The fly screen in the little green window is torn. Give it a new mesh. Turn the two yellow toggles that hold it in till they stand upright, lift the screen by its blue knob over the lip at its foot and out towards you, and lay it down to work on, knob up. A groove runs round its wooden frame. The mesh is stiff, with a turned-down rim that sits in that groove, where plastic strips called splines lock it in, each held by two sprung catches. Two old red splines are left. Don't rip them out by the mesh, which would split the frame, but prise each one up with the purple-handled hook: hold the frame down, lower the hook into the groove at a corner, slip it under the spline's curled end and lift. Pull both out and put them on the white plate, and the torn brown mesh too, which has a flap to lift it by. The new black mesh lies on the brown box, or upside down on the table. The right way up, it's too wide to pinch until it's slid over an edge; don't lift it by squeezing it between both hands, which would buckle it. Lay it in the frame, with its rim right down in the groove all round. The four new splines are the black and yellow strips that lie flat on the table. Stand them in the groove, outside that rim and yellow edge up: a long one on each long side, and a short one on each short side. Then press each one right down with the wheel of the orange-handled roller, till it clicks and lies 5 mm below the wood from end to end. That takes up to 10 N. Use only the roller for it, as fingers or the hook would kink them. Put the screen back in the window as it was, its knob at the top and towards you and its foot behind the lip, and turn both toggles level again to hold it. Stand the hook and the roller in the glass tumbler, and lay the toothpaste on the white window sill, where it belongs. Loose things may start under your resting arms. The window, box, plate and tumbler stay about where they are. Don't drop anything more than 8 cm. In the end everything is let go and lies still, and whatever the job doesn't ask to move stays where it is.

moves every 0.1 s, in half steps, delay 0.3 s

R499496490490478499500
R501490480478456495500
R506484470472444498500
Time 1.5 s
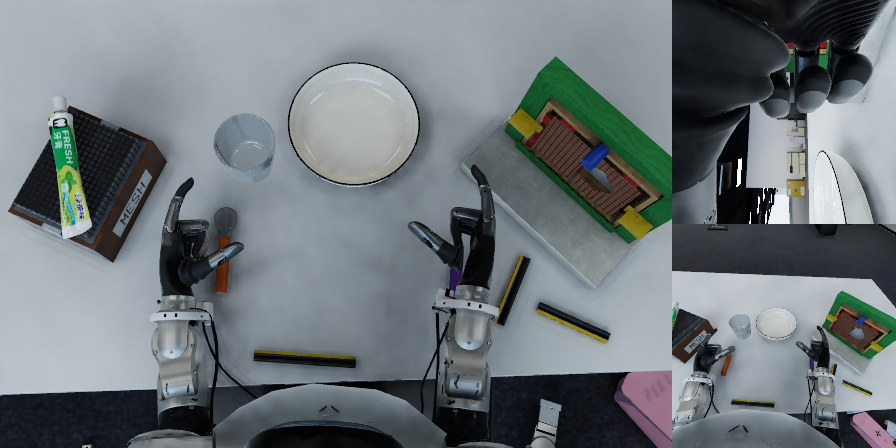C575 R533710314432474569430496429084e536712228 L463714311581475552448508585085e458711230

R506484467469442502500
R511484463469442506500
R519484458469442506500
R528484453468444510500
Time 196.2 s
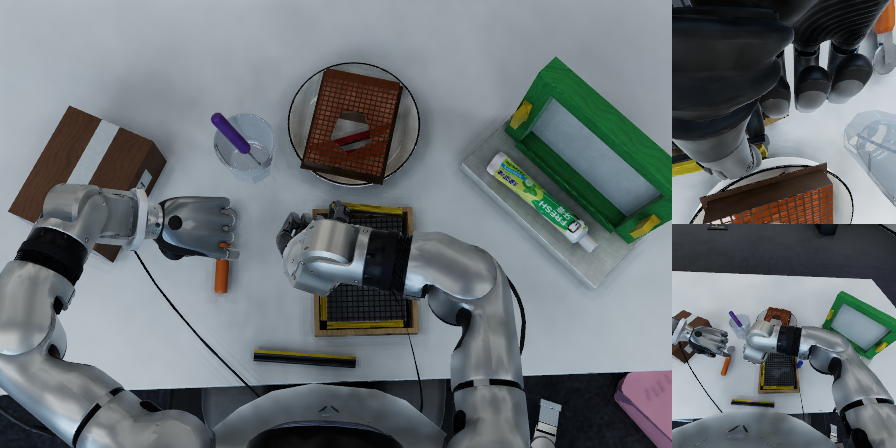C575 R501722316549532581537408514013e532677283 L461722302496600501600504500030e428668271

R502502498
R504502497
R504504499
R502506496
R499510496500498502490
R499514496498498504490
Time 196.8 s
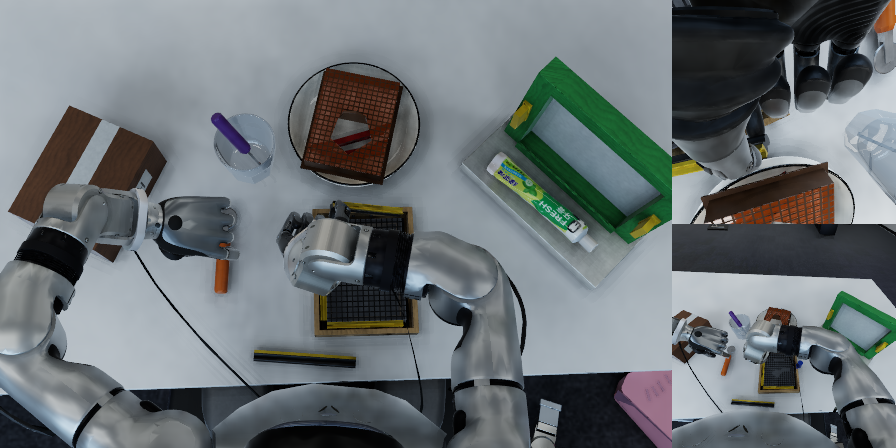C575 R502722316549532581537408514013e533677283 L461722302496600501600504500030e428668271

R499516496497498506490
R500514498
R498508498
R498506498e500494502
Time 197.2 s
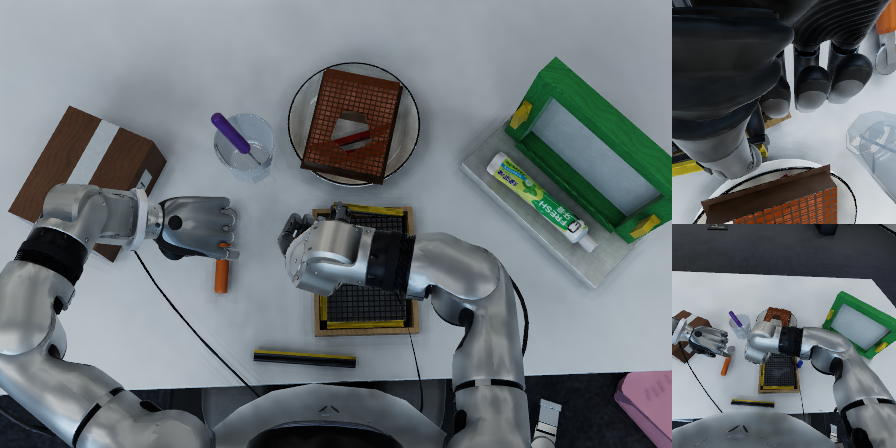C575 R502724316548534581538409515013e533677283 L461722302496600501600504500030e428668271

R498506498e500494502
R499508496
R501506496
R501506496
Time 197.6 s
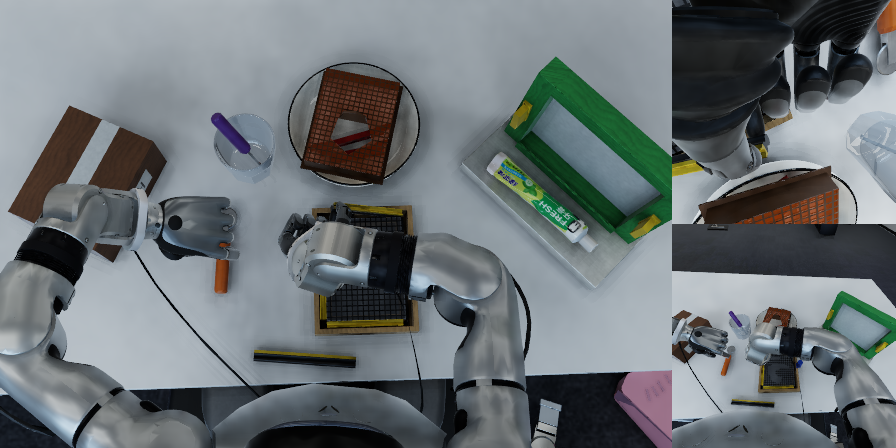C575 R502724316548533582539409514013e534677283 L461722302496600501600504500030e428668271

R501506496
R501506496
R501504496496500499514
R501502496
R501500496496500499506
R501498494
R501494480
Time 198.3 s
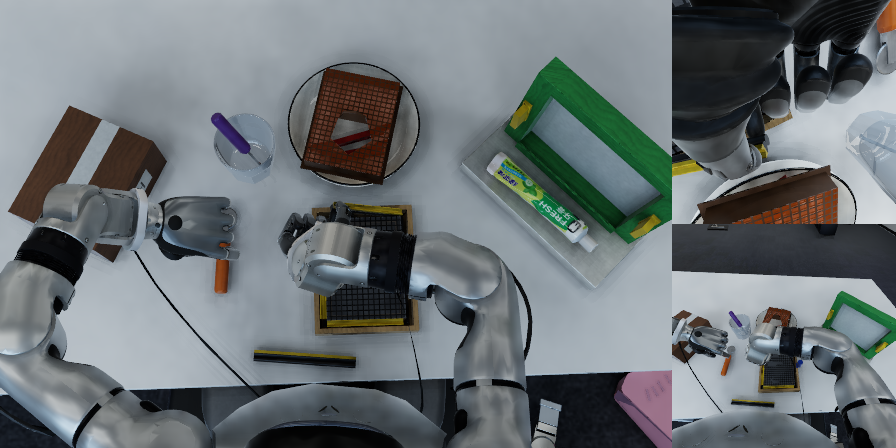C575 R502723316548532582539409514019e534677283 L461722302496600501600504500030e428668271

R502488468
R500454470
R499424478
R498440486
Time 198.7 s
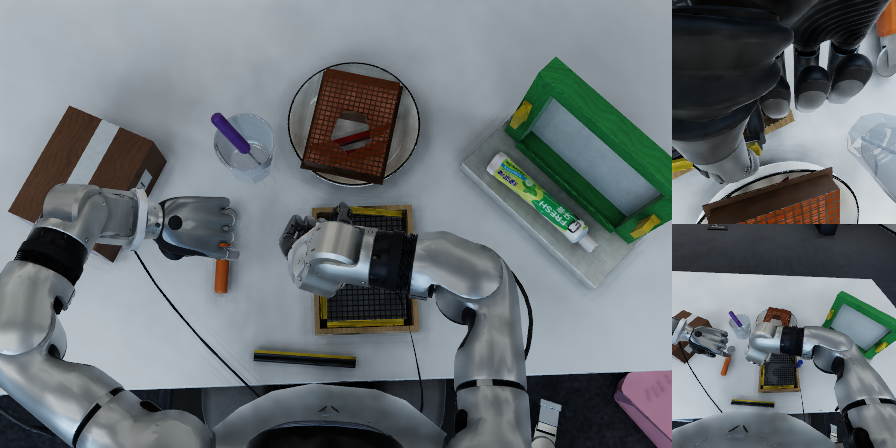C575 R502723314548534581539409515019e534675284 L461722302496600501600504500030e428668271

R497474490
R499496496
hold
hold
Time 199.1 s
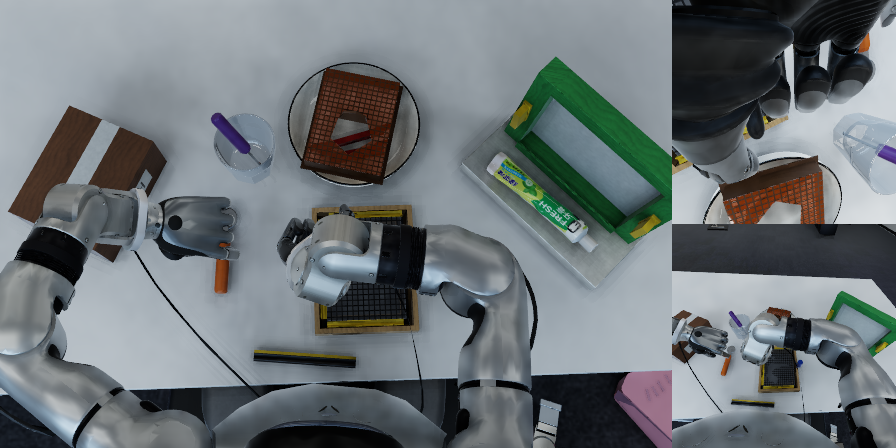C575 R502714311548534581539409516019e535673284 L461722302496600501600504500030e428668271

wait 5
R495496477483492508500
R491492457466482514500
R490494440456476516500
R488498436454474516500
R490504434452474516500e524484499
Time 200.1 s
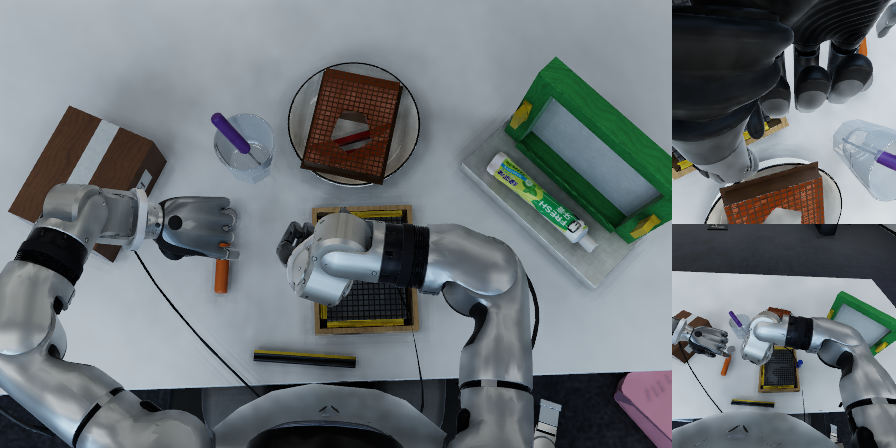C575 R502713308543543579541412525019e537672284 L461722302496600501600504500030e428668271

R494508433450474514500e525486497
R496512435452472512500
R496518435452472510500
R500520437454472510505
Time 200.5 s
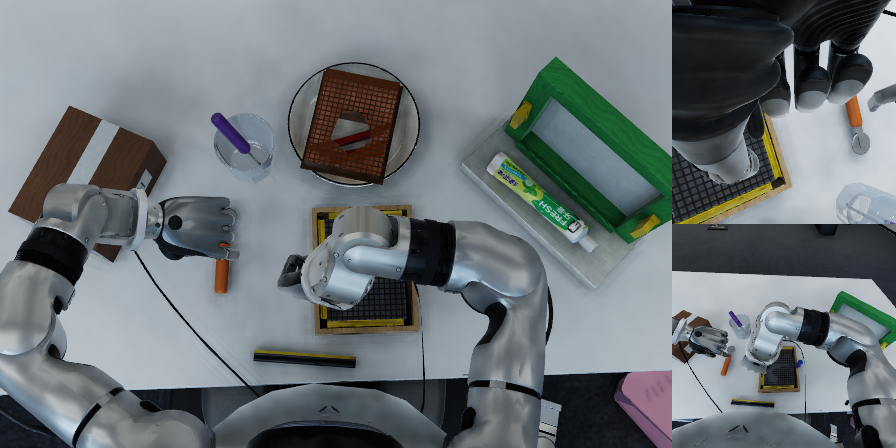C575 R500713297527569568543429555019e541671284 L461722302496600501600504500030e428668271

R504520440455472508505e517506494
R503522442457472507500e517494496
R505528442455470506500
R506536438453470506500
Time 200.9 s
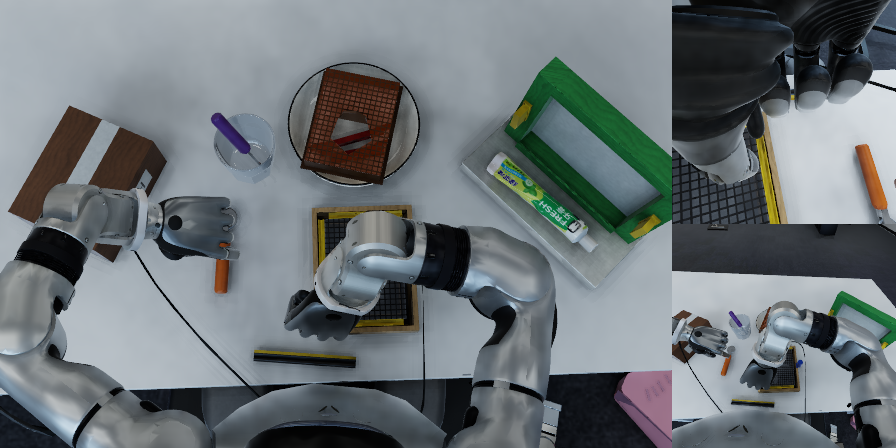C575 R500716285511588547535453581022e544672283 L461722302496600501600504500030e428668271

R510538441453470504500
R512540439453470502500e496498501
R514542439454470500500e488500502
R511530459470480500500
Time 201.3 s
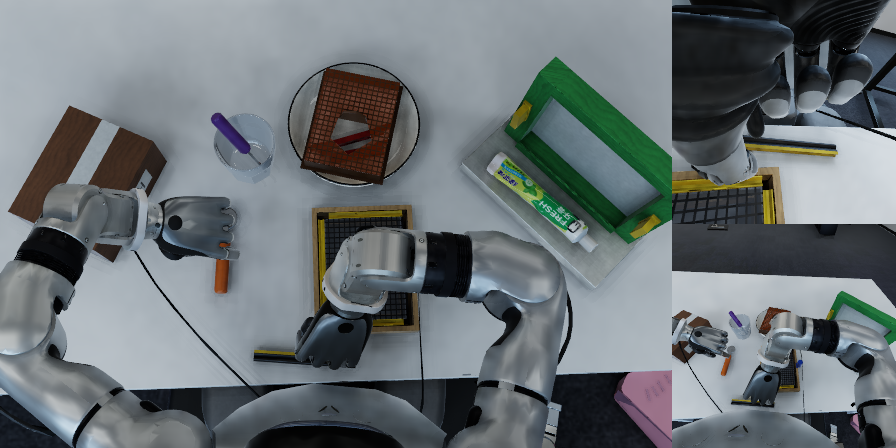C575 R501720274502598521521479596022e545672283 L461722302496600501600504500030e428668271

R507518481486492500500
R505508495
R502504496
R502504496
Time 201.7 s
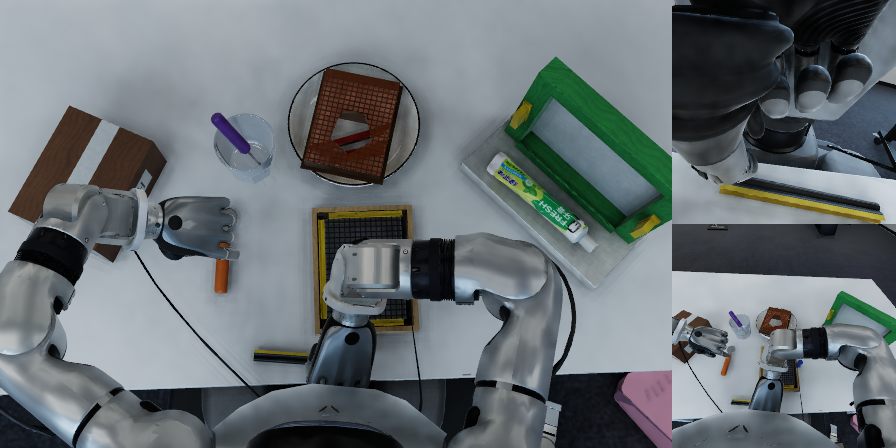C575 R503725267500600502508498600022e544672283 L461722302496600501600504500030e428668271

R502504496
R500504498
hold
hold
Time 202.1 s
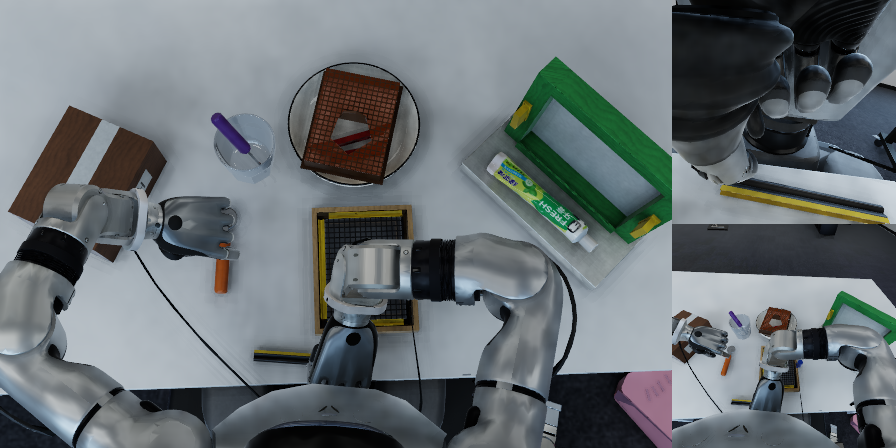C575 R503725267500600502508498600022e544672283 L461722302496600501600504500030e428668271

hold
hold
R500516502
R501530504
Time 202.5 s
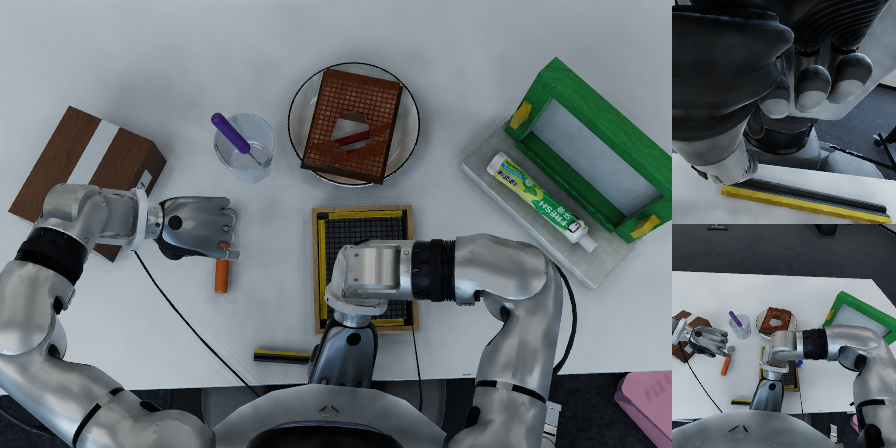C575 R503726267500600501508499600022e544673283 L461722302496600501600504500030e428668271

R501530504
R501526504
R499524504
R501522504e485490506
R501516506e487484506
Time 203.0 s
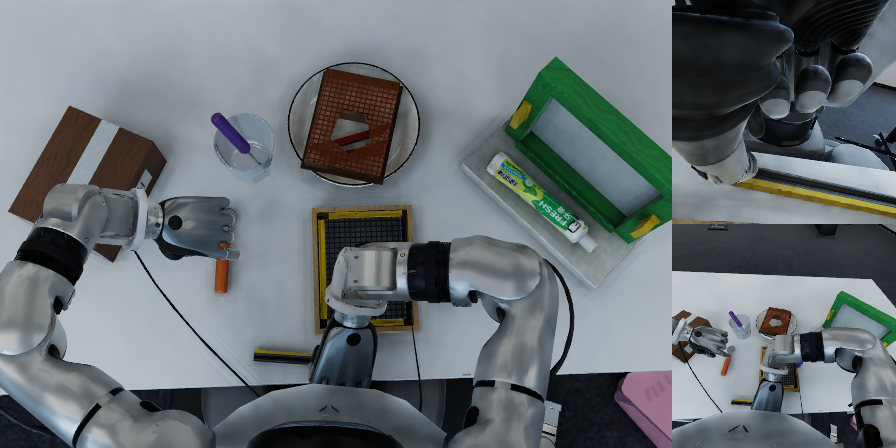C575 R503730267500600501508499600022e543673283 L461722302496600501600504500031e428668271

R502512502
R500514498
R500514500
R500512500498500500496e485488504
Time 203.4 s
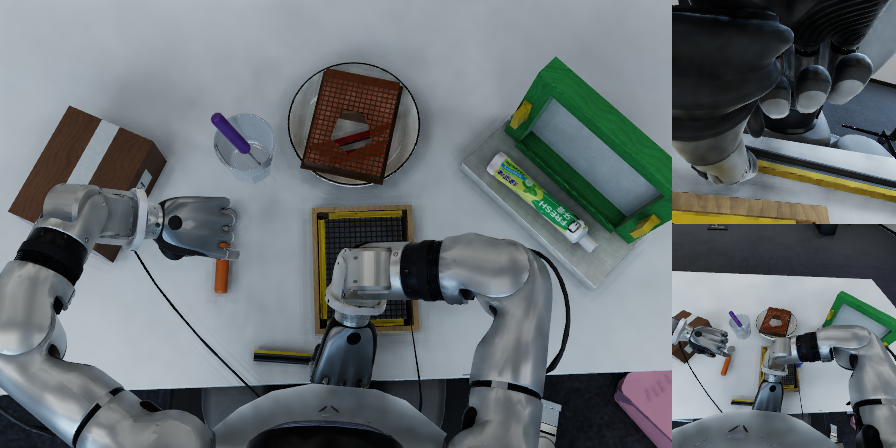C575 R503734268500600502508498600022e541673283 L461722302496600501600504500031e428668271

R500508502e483482506
R502508502500502498494
R502508500500504500494
R501504504502502498492
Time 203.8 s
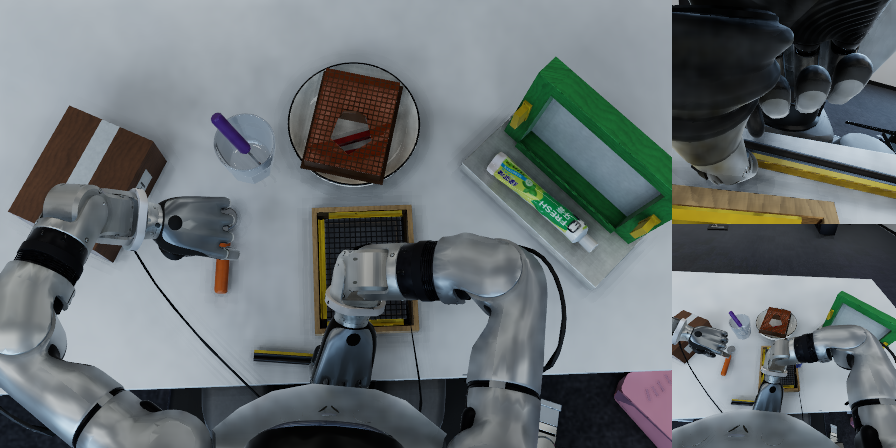C575 R503735267500600501506499600022e540672284 L461722302496600501600504500031e428668271

R501504506502502498494e487480504
R501502504502502498490e487480504
R501502504502504500490
R502502502502504500490
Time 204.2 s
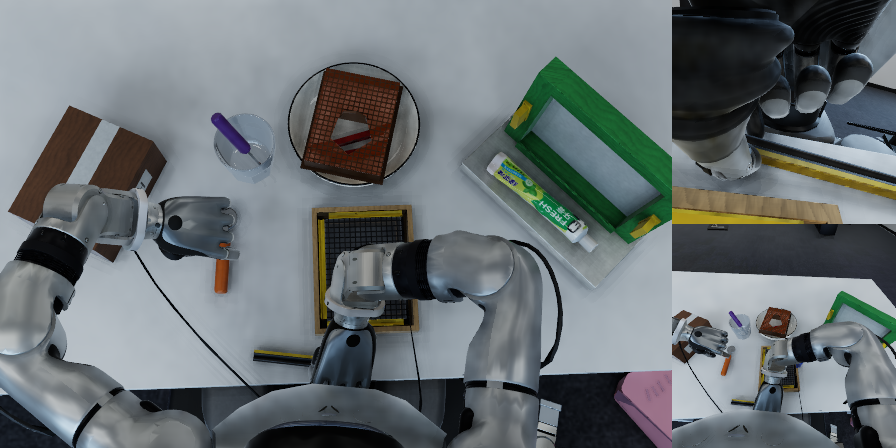C575 R503736267500600500506500600014e538671284 L461722302496600501600504500031e428668271

hold
hold
hold
hold
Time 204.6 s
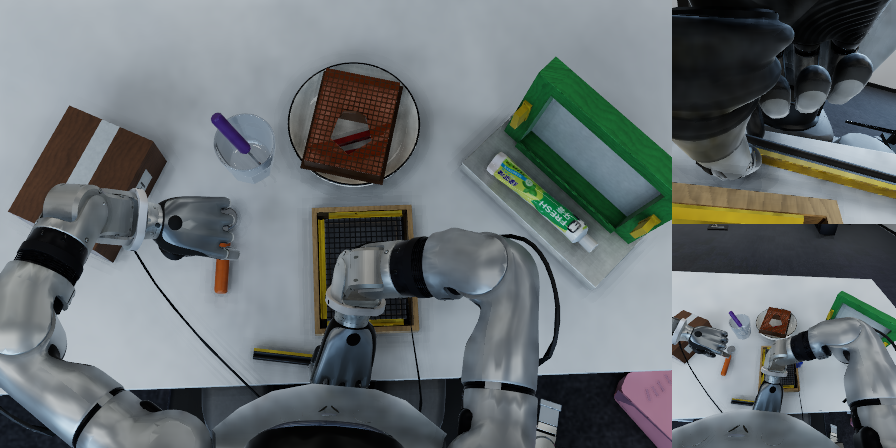C575 R503736267499600500508500600013e537669285 L461722302496600501600504500031e428668271

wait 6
R502476502
R502450500
R502422500
R499410496
R500422502506520497490
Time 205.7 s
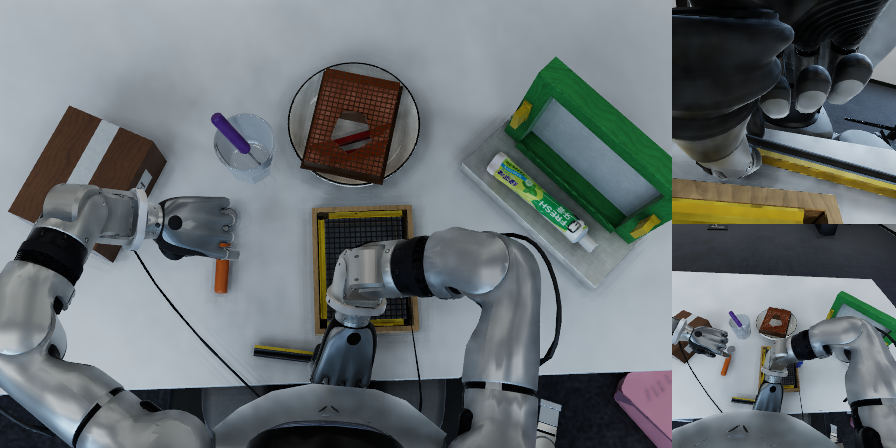C575 R504733269500600503509497600013e538666284 L461722302496600501600504500031e428668271

R499440506517542494490
R505456511521556491490
R506462515524558489490
R510466517522558483490
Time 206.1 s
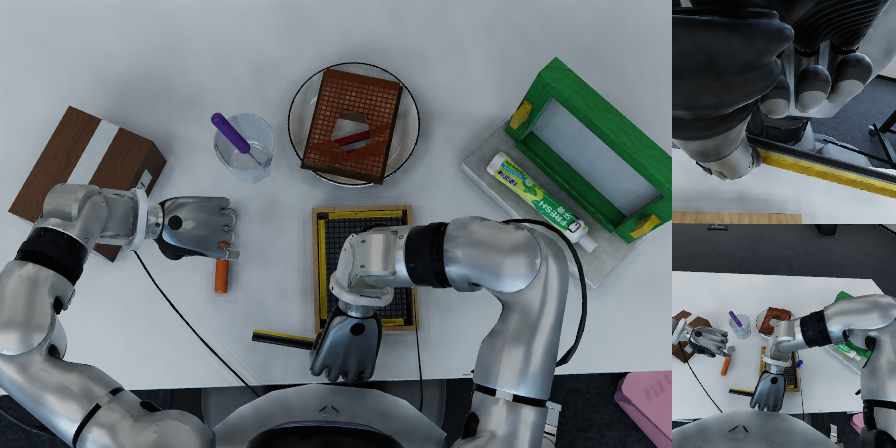C575 R504720271502599510521490597013e542656283 L461722302496600501600504500031e428668271

R512470518521556476490
R516474516520554470490
R520480517518556466490
R524484517517556462490
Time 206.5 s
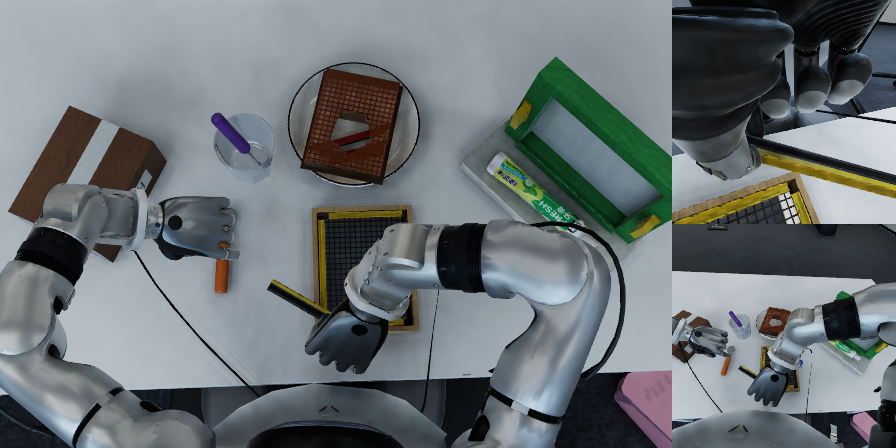C575 R506714276518595524551470581013e547648280 L461722302496600501600504500031e428668271

R526488517515554460490
R530492516512550453490
R532496518510550451490
R534500518509548447490
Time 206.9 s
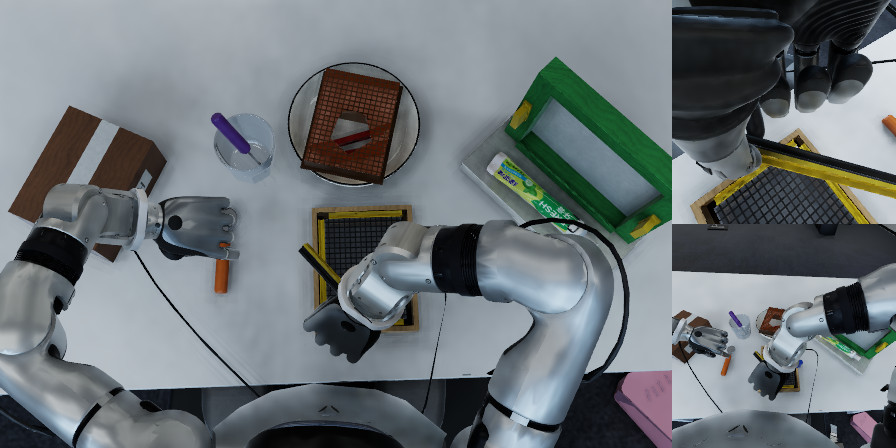C575 R511711279547584526562448558013e543642279 L461722302496600501600504500031e428668271

R536502519509546447490
R536504519505540442490
R536506521502536440490
R534512518500530439490
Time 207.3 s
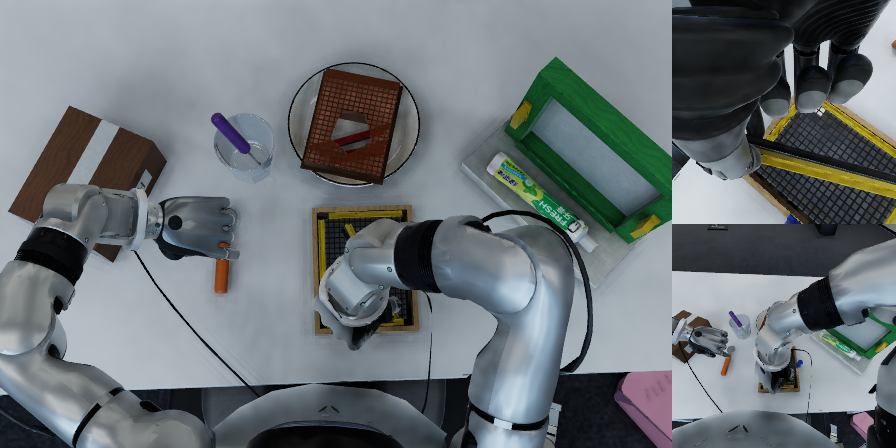C575 R517712282576563515553426541013e533641279 L461722302496600501600504500031e428668271

R532516516497528443490
R522528515500520466490e486562516
R514536514504514484490e508554517
R508524513506506497490
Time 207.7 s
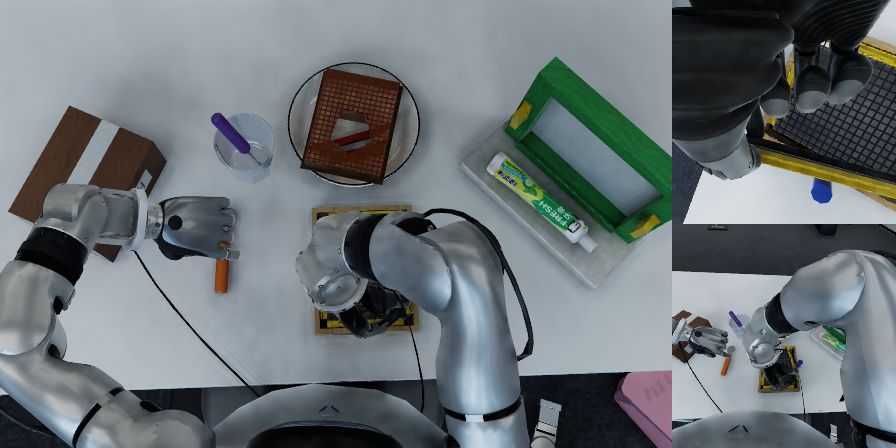C575 R522715283595531501528411536013e523647281 L461722302496600501600504500031e428668271

R504508517508500497490
R502498512506500499490
R503498508506502499490
R503498506
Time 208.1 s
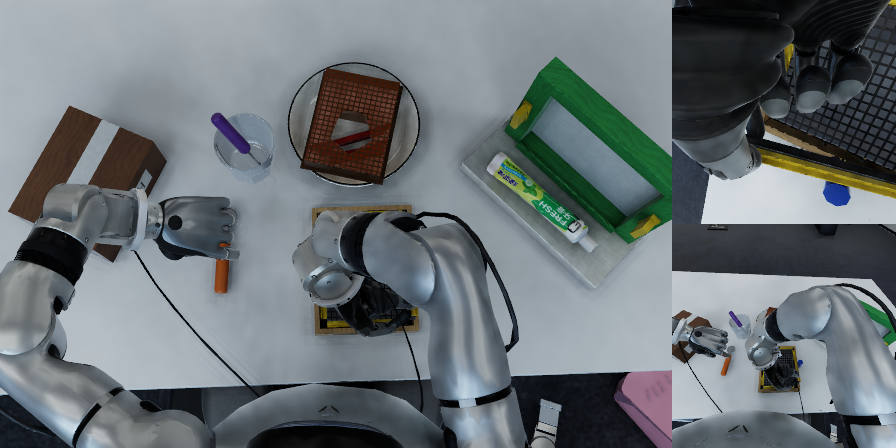C575 R524720284597525496525410535013e522655283 L461722302496600501600504500031e428668271

R503498506
R503498508
R503498506
R501498504
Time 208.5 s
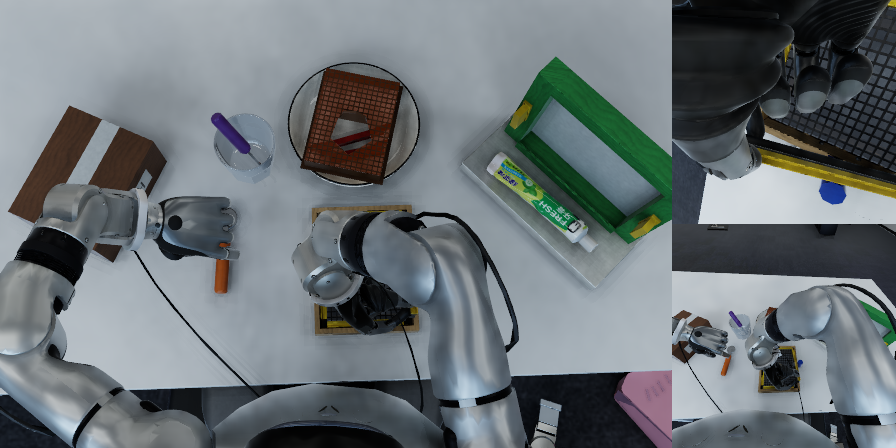C575 R524720284597525496525409534013e522655283 L461722302496600501600504500031e428668271

hold
hold
hold
hold
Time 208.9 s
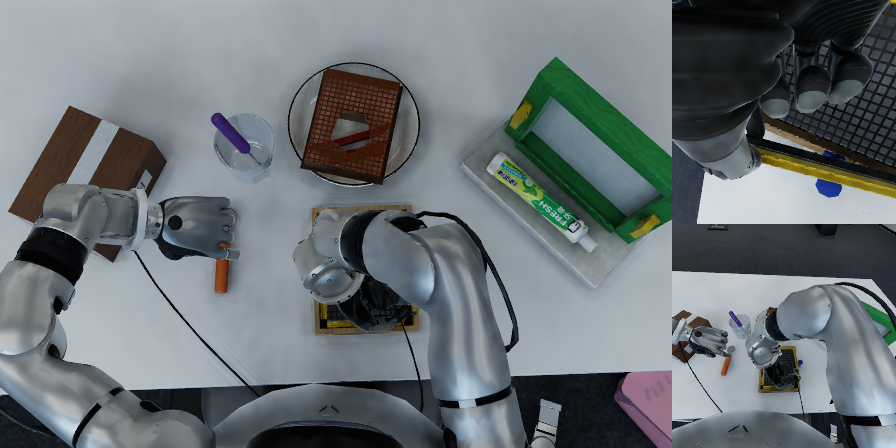C575 R524719285597525496525409533013e522654283 L461722302496600501600504500031e428668271

R500502500
R502504500
R502506500
R502508498
R502512498
R502514498e511522505
R500516498e511524505
R496516499
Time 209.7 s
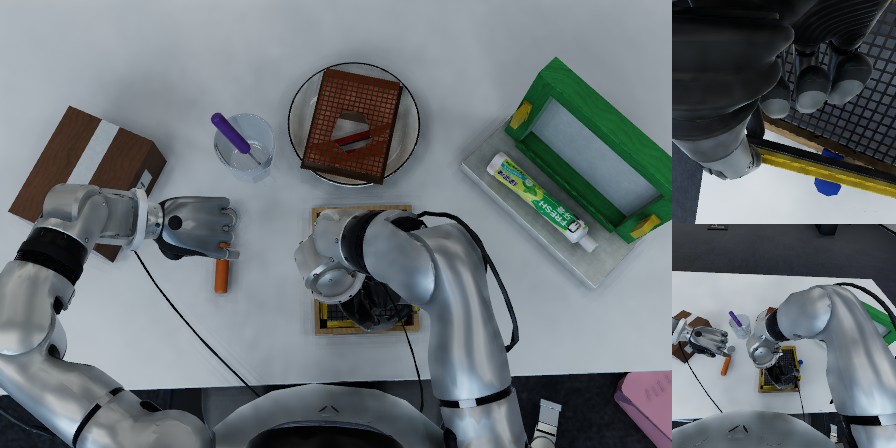C575 R524720285597525496525409532013e522655283 L461722302496600501600504500031e428668271

R498514502
R498516502
R498510500
R498506500
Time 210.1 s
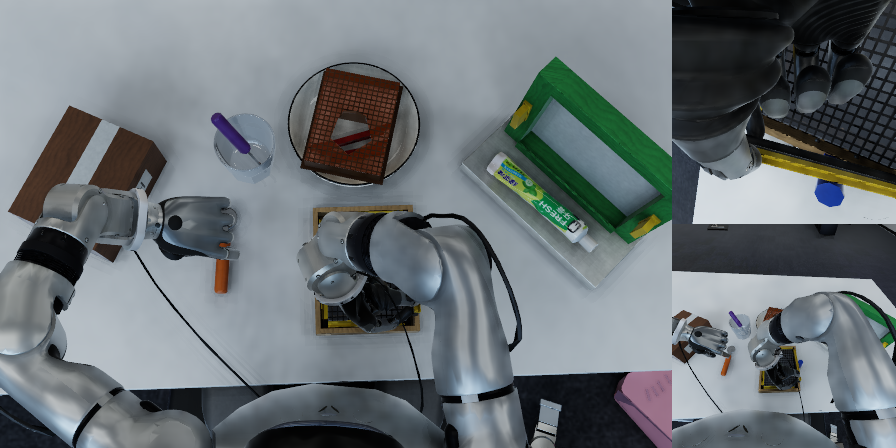C575 R525723285597525496525409532013e523658284 L461722302496600501600504500031e428668271

R498504498
R498504498
R498504498
R499504496
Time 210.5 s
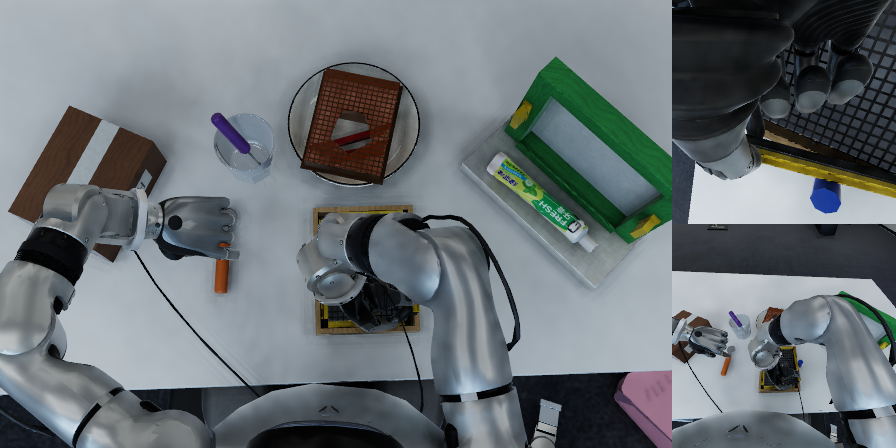C575 R525724285597525496525409532013e523659284 L461722302496600501600504500031e428668271

R499502496
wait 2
R498500498498500500514
hold
R500498500498500500506
hold
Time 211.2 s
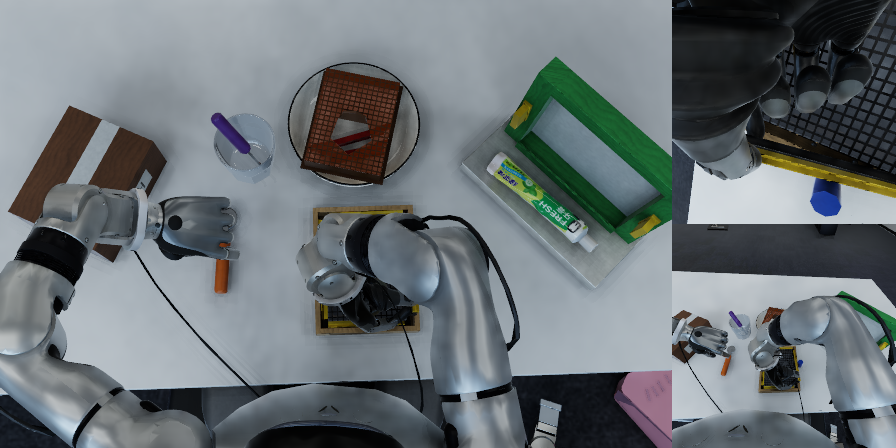C575 R525724285597525496525409532014e523659284 L461722302496600501600504500031e428668271

R486492502
R471484502
R469452502
R476424501
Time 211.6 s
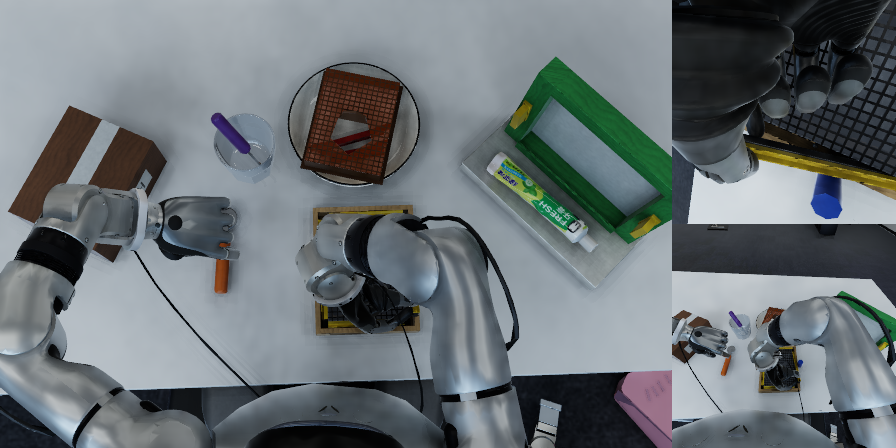C575 R524724285597524496524409533020e522658284 L461722302496600501600504500031e428668271

R486442496
R493476491e508488499
R497496496e508504503
hold
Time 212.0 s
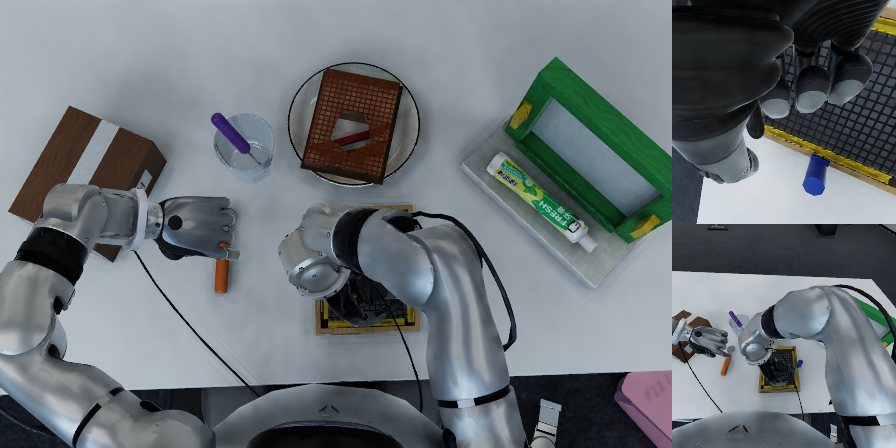C575 R520714286597524497524408532020e521654283 L461722302496600501600504500031e428668271

hold
hold
hold
R471480504505502525500
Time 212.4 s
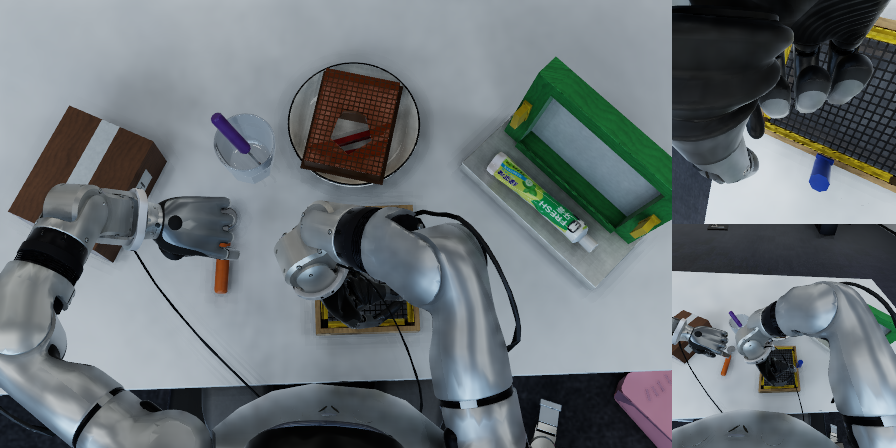C575 R520714285597524496524409533020e522652283 L461722302496600501600504500031e428668271

R442462509510504550500
R426454515516506565507
R424458514518506567507
R425462519520510567507
R427464521522512567505
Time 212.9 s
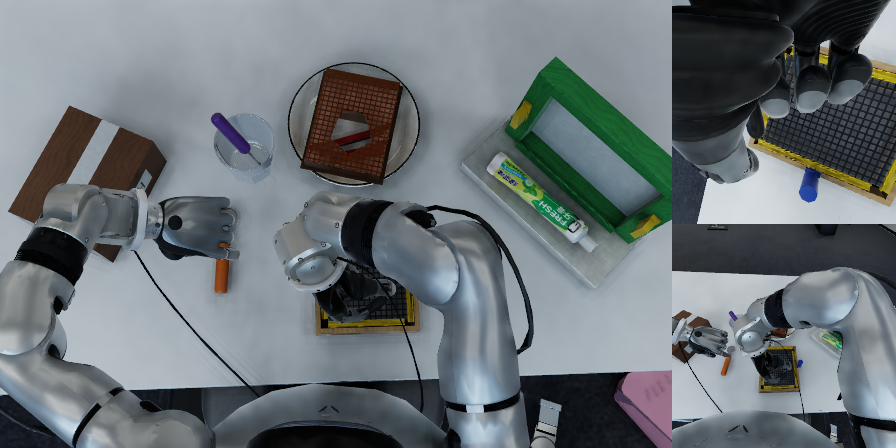C575 R512709287589546494546416527022e526647282 L461722302496600501600504500031e428668271

R430466525524516566505
R432466528524518564500
R436466530526522562505
R439466533528524562500e549510494
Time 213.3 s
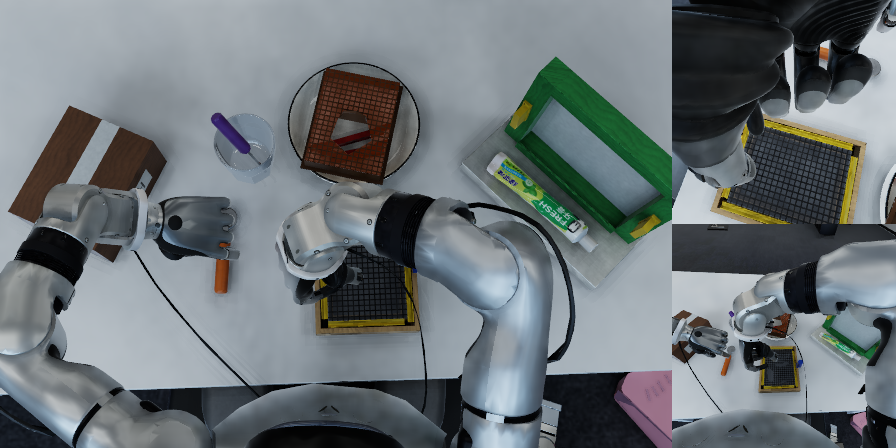C575 R501702290563577494578438513028e535641280 L461722302496600501600504500031e428668271

R445470533529526560505e551518496
R447468536531526560500
R453466538535528559505
R459466539535530559500
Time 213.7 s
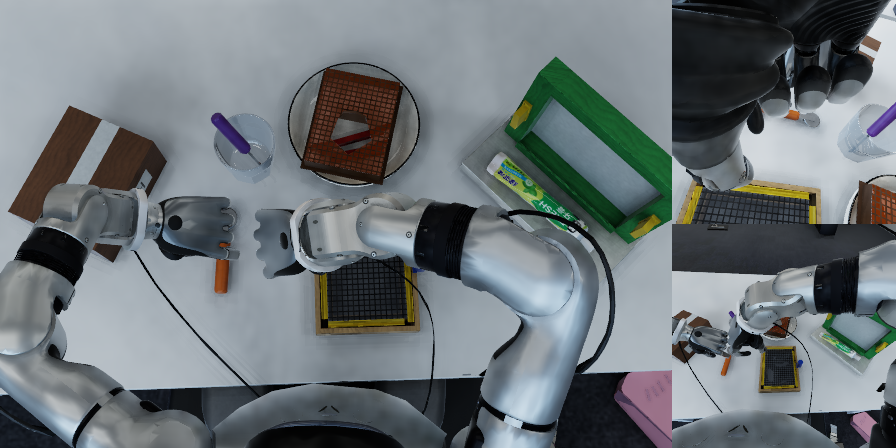C575 R492698296531595498595469491032e543641279 L461722302496600501600504500031e428668271

R463466538537532557500
R465464540537532557500
R474470527527520540500
R484476514518508520500
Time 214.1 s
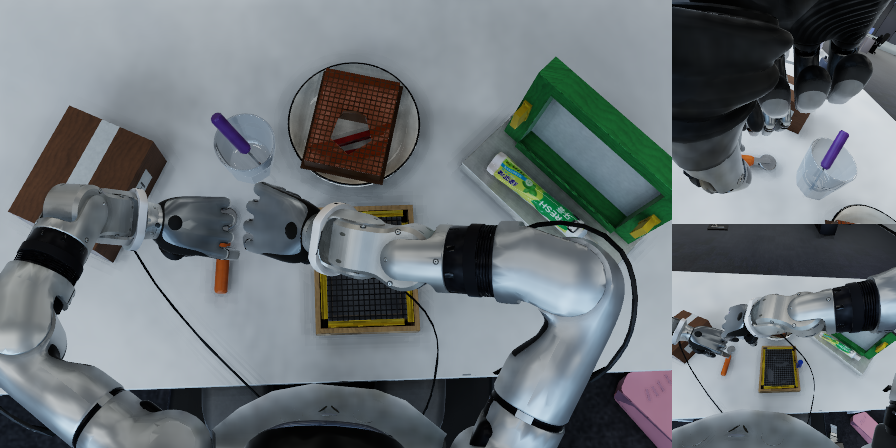C575 R485695302499599512595505469035e548646279 L461722302496600501600504500031e428668271

R489480505511500507500
R490486501507496505500
R490488499505496505500
R490488499505496505500
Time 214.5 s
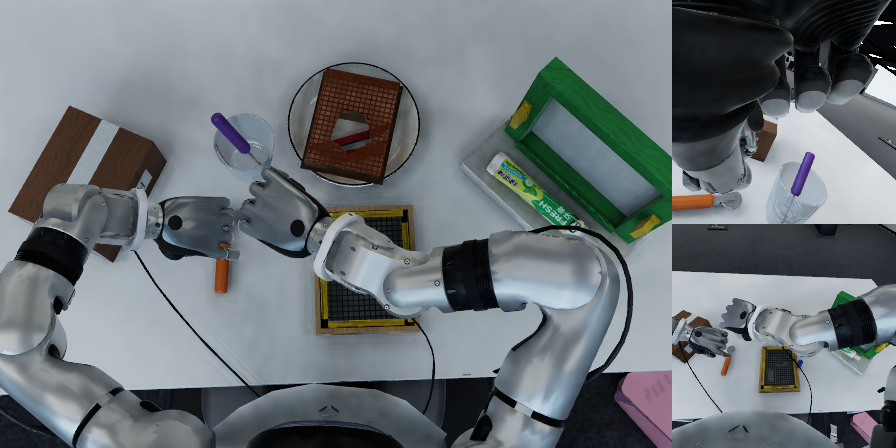C575 R483692306486596523589522461035e549649280 L461722302496600501600504500031e428668271

R494490499
R496494499
hold
hold
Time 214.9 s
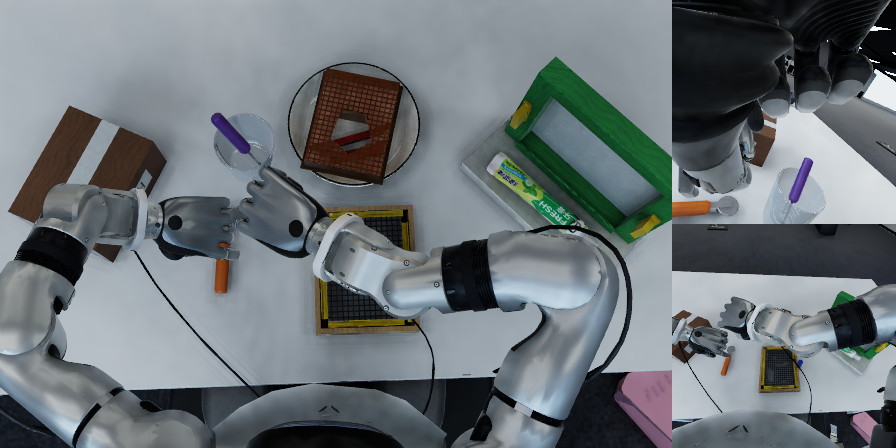C575 R483691306484596524589524462035e549649280 L461722302496600501600504500031e428668271

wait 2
L506520503
L509534505
L509542507
L503530506
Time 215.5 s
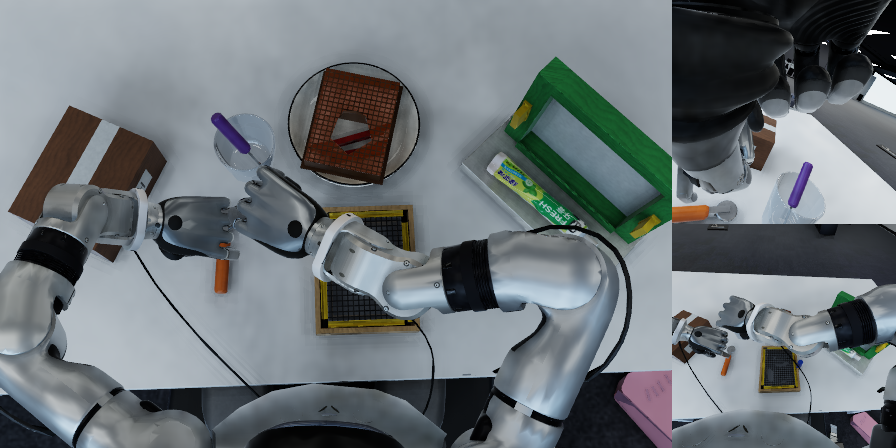C575 R482691306484595525589525463035e549649280 L462722302496600501600504500031e428669271

L499526504
L500524502
L500526500
L500520500
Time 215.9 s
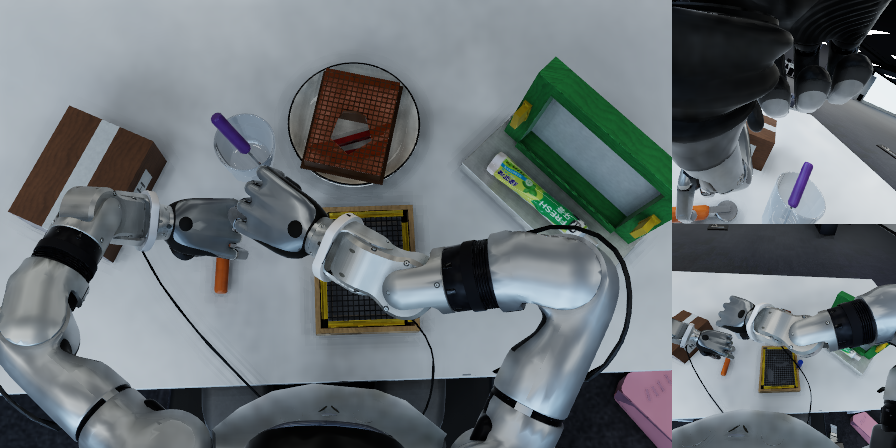C575 R482691306484595525589525463035e549649280 L463728303496600501600504500031e430672273

L498518498
L498518498
L498520498
L498518498
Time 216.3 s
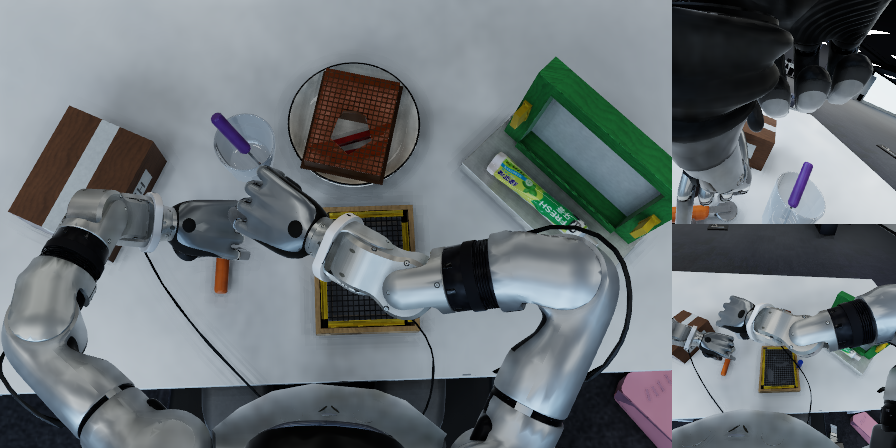C575 R482691306484595525589525463035e549649280 L464731304496600501600504500031e431674273

L498512498
L499506496
L501506496500502500484
L499506496500500500484
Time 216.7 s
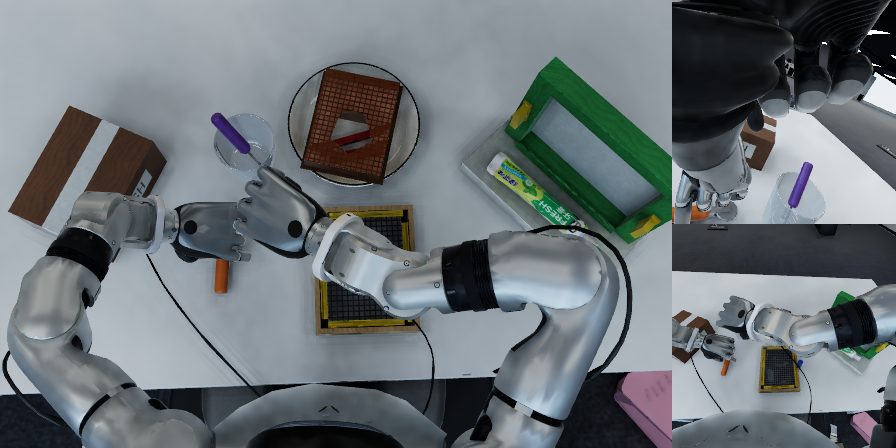C575 R482691306484595525589525463035e549649280 L463733304496600501600504500031e432675274

L498506498500500502476
L500504498500500502483
L500502498500500502487
L500502498500500502487
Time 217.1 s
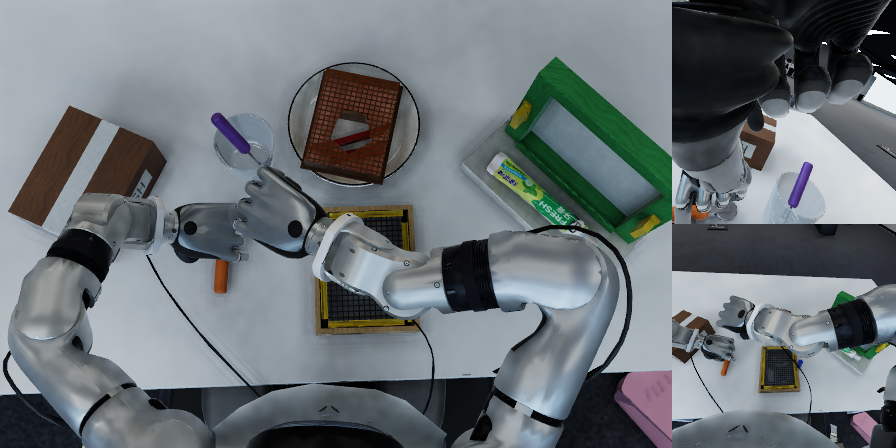C575 R482691306484595525589525463035e549649280 L463734304496600502600504500016e432675274

L498502498498500500487
hold
hold
hold
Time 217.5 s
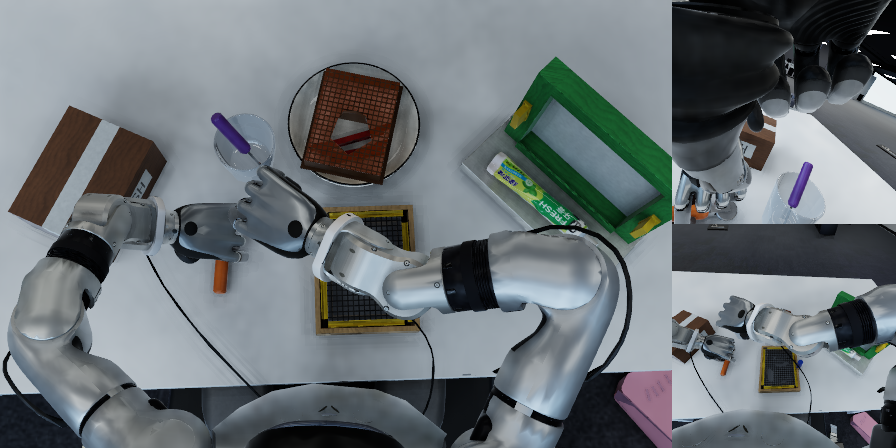C575 R482691306484595525589525463035e549649280 L463734304496600502600504500016e431675274

hold
L500470498
L502436498
L510424501503496480490
L519430507509492459490
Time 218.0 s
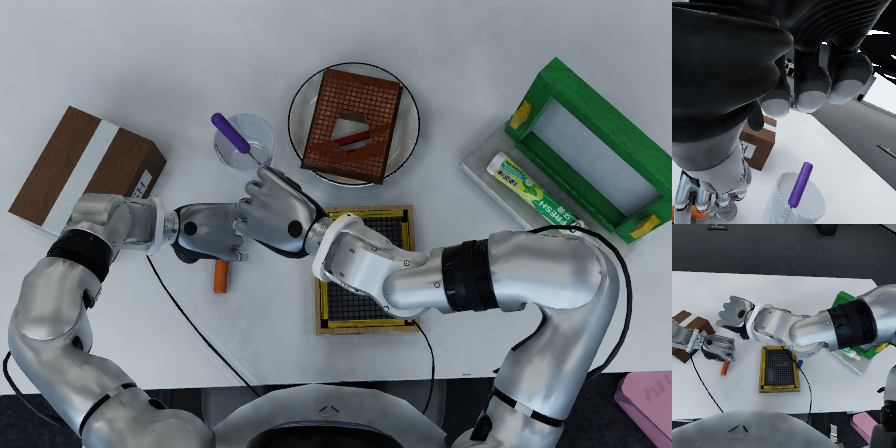C575 R482691306484595525589525463035e549649280 L463733303495600501600505500016e431674273

L523448509512488439490
L525456513517484428490
L522462519511472427490
L515462522505462430490
